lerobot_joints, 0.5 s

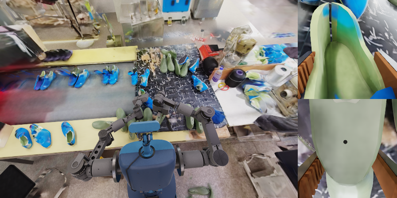R joints 37 94 -54 -79 -97 86, 405 -136 74, -8 -1 -100, 46 89 -5, 41. L joints -15 110 -37 -27 48 -92, 644 12 63, 82 -18 -54, 1 -94 34, 53. Camera -81 -20 1138, 53 -2 -85, -8 -100 -3
{"right_j1.pos": 36.8, "right_j2.pos": 93.6, "right_j3.pos": -54.2, "right_j4.pos": -79.3, "right_j5.pos": -97.2, "right_j6.pos": 86.0, "right_grip.pos": 60, "left_j1.pos": -15.4, "left_j2.pos": 109.6, "left_j3.pos": -36.7, "left_j4.pos": -27.0, "left_j5.pos": 48.1, "left_j6.pos": -91.8, "left_grip.pos": 77}

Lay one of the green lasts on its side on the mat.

{"right_j1.pos": 41.7, "right_j2.pos": 89.7, "right_j3.pos": -55.7, "right_j4.pos": -73.6, "right_j5.pos": -98.3, "right_j6.pos": 81.6, "right_grip.pos": 0, "left_j1.pos": -20.6, "left_j2.pos": 107.7, "left_j3.pos": -40.7, "left_j4.pos": -31.6, "left_j5.pos": 54.4, "left_j6.pos": -92.9, "left_grip.pos": 17}
